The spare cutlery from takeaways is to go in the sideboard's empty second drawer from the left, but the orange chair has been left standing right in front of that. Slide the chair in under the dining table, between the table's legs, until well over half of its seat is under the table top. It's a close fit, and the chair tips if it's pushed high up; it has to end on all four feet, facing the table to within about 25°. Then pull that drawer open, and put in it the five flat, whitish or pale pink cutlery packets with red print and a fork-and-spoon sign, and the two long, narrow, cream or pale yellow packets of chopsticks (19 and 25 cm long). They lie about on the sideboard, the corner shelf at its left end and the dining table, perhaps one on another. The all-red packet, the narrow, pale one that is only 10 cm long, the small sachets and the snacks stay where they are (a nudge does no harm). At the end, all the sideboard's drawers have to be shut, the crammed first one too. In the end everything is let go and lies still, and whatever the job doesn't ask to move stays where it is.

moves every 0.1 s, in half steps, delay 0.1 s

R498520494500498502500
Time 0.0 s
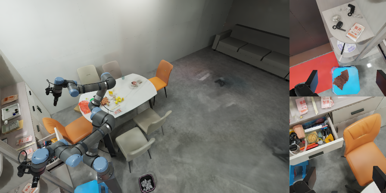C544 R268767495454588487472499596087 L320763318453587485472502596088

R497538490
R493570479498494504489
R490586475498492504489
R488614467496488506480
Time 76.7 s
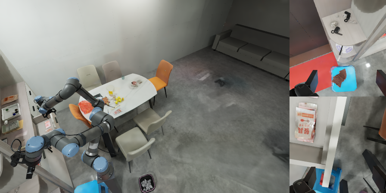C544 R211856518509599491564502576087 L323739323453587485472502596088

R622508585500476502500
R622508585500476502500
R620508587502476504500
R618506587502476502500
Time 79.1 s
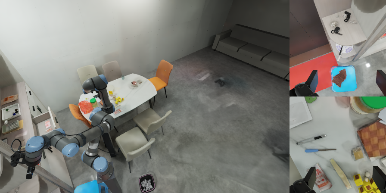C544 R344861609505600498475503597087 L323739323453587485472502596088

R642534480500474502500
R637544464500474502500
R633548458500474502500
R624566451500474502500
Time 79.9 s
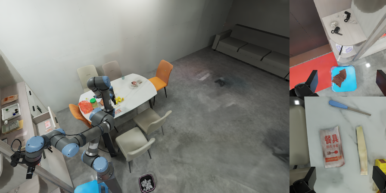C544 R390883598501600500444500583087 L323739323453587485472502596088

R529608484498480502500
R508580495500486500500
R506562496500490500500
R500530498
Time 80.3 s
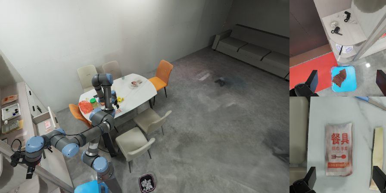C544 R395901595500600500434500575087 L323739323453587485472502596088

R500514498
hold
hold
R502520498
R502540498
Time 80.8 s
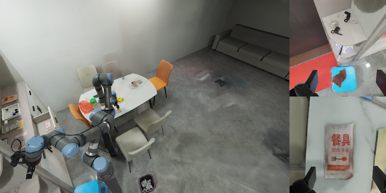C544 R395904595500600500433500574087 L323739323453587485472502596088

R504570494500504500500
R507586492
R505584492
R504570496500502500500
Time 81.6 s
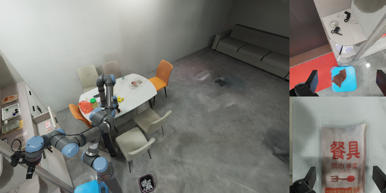C544 R396925594500600500435500576087 L323739323453587485472502596088

R500502498498500500460
R500502498498500500460
R500500500500500500460
R500498502500500500472
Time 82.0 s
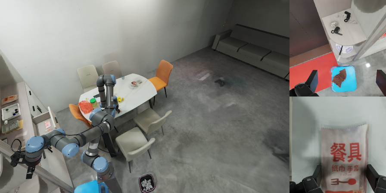C544 R396926594500600500435501576068 L323739323453587485472502596088

R500500500500500500475
R500500500500500500475
R500500500500500500475
hold
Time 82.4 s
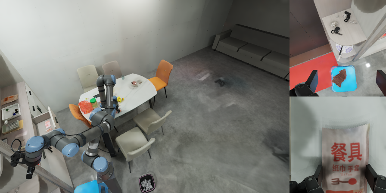C544 R396926594500600500435500576068 L323739323453587485472502596088

hold
hold
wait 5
R500480500500504500490
R500458500500506500490
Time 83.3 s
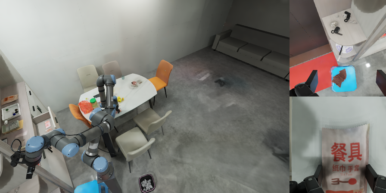C544 R396926594500600499435501576068 L323739323453587485472502596088

R500420500500512500490
R500400500500514500490
R498372502502520500490
R494360504502522500490
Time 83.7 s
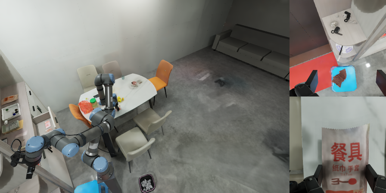C544 R396908594500600499442501582068 L323739323453587485472502596088

R477352510500524500490
R463356517500524500490
R438370531500526500490
R421382540502526500490
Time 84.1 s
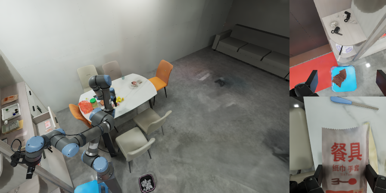C544 R391885596500600499454501589068 L323739323453587485472502596088

R396408551500524500490
R384424554500524500490
R370444551500524500490
R366452544500524500490
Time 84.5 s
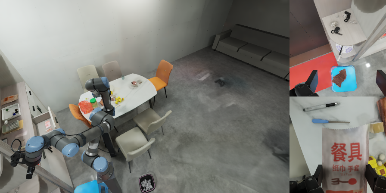C544 R369867607500600500471500596068 L323739323453587485472502596088

R360464528500522500490
R356468516500524500490
R352480493500524500490
R353484481500524500490
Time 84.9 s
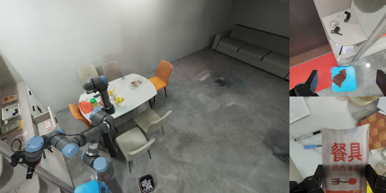C544 R343860610501600500486500599068 L323739323453587485472502596088

R356494461500522500490
R359496452500522500490
R364500440500522500490
R367500432500522500490
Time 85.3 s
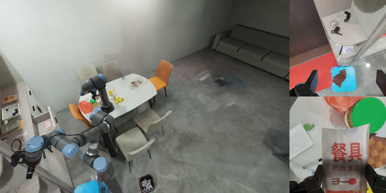C544 R316860602500600500500500600068 L323739323453587485472502596088

R371500420500522500490
R376500415500522500490
R382500407500522500490
R387500401500522500490
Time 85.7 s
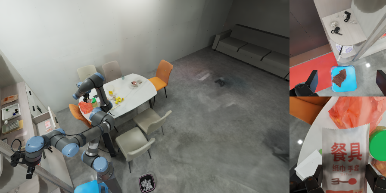C544 R293859587500600500514500599068 L323739323453587485472502596088

R385500405500522500490
R380500411500522500490
R373498421500524500490
R371498424500524500490
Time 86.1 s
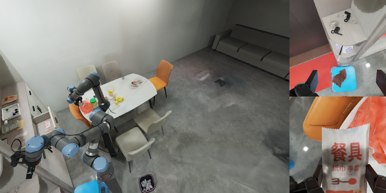C544 R274859572500600500526500596068 L323739323453587485472502596088

R366496434500522500490
R364498438500522500490
R362496446500522500490
R361498448498522498490
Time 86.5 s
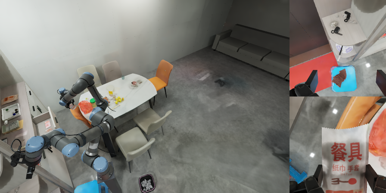C544 R246858558499600500542500591068 L323739323453587485472502596088

R359496452498522498490
R359498452500522498490
R359496454500522500490
R359496456500522500490
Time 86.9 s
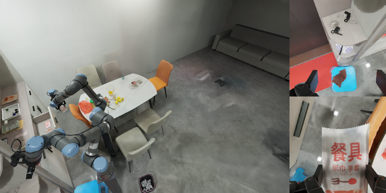C544 R219856549500600500554500584068 L323739323453587485472502596088

R357496457500522500490
R357498457500522498490
R359498458500522498490
R359498456500522498490
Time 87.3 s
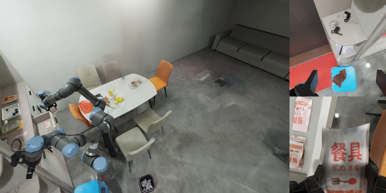C544 R193855541500600500566500575068 L323739323453587485472502596088

R359500456500522500490
R357500457500522500490
R367528460500522500490
R373554461500520498490
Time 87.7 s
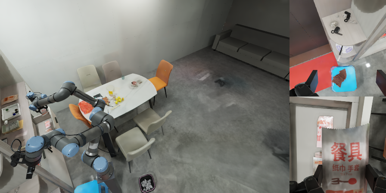C544 R169854534499600500575501567068 L323739323453587485472502596088

R418606474500512498490
R451632484500506498490
R488656495
R494656498
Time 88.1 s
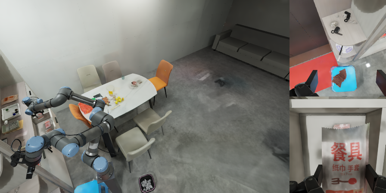C544 R154875530500600500580500561068 L323739323453587485472502596088

R502654500
R502652500
R504632500
R504614500
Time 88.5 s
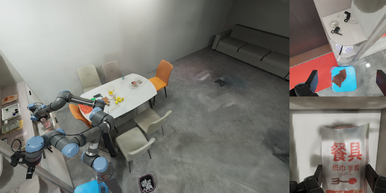C544 R154902530500600500580500561068 L323739323453587485472502596088

R502580500
R502562500
R502532500500500500520
R502518500500500500520
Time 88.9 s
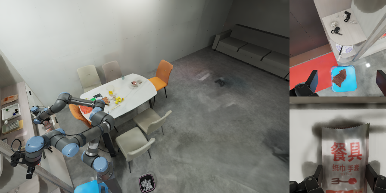C544 R154913530500600500580500561068 L323739323453587485472502596088

R500506500500500500520
R502506500500500500514
R502506500
R502504500
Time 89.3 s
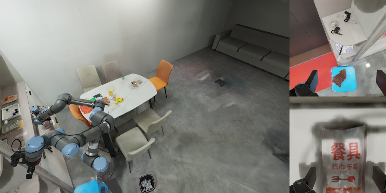C544 R155914530500600500580500561087 L323739323453587485472502596088

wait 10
R500480500
R500458500
R500420500
R498394500
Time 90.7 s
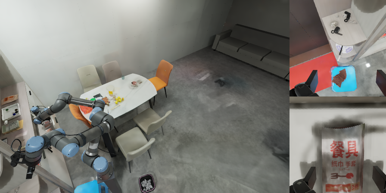C544 R155910530500600500580500561087 L323739323453587485472502596088

R498366500
R498354500
R498346500
R498344500
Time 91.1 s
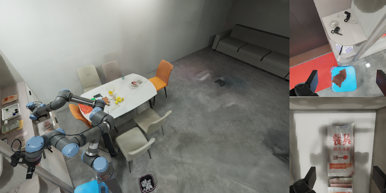C544 R155887530501600500580500561087 L323739323453587485472502596088

R514348507500498500500
R529352512500496500500
R574390530500488502500
R607426544500480502500
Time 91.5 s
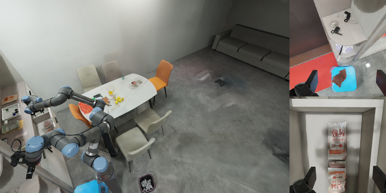C544 R160858531501600500578500563087 L323739323453587485472502596088

R634470554500474502494
R634486554500474500494
R638500556500476500491
R636500556500476502500
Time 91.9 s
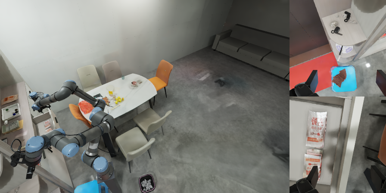C544 R185856541501600500566500575081 L323739323453587485472502596088

R638502556500474502495
R638502554500474502500
R638500554500474500495
R636500554500476502500
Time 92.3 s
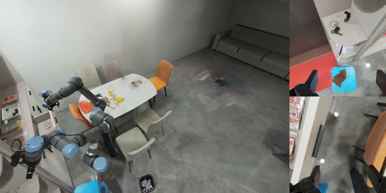C544 R211857551501600500553500585076 L323739323453587485472502596088

R638502556500474500494
R638502556500474502500
R636502556500474500495
R636502556500476502500
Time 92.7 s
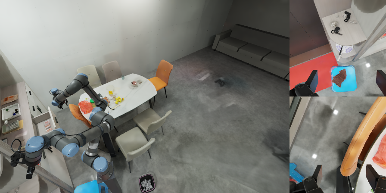C544 R233858560501600500540500592070 L323739323453587485472502596088

R636504558500474500495
R638504560500474502500
R636502562500474502500
R636500564500476502500
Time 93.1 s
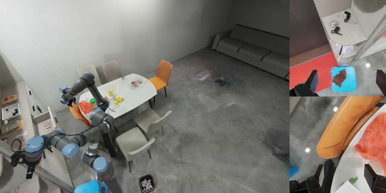C544 R262859572500600499522501597065 L323739323453587485472502596088

R632500566500476500500
R631500568500474500500
R629500572502474500500
R631500576502474502500
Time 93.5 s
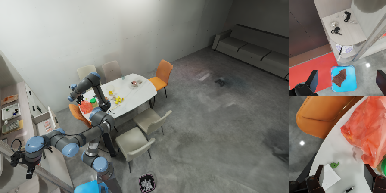C544 R283860583501600499508501600065 L323739323453587485472502596088

R629500578502476502500
R629502580500474500500
R629504574500474500500
R633510570500474500500
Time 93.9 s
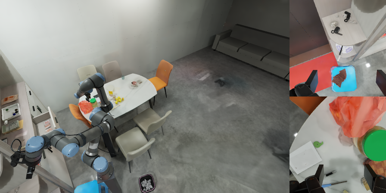C544 R310860599500600500489500599065 L323739323453587485472502596088

R636516560500474500500
R638520554500474500500
R639526544500474500500
R641530540500474500500
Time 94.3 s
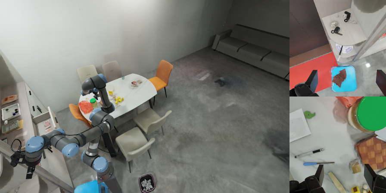C544 R335864609500600500473500596065 L323739323453587485472502596088

R642536533500474500500
R642538527500474500500
R641548522500474500500
R637554520500474500500
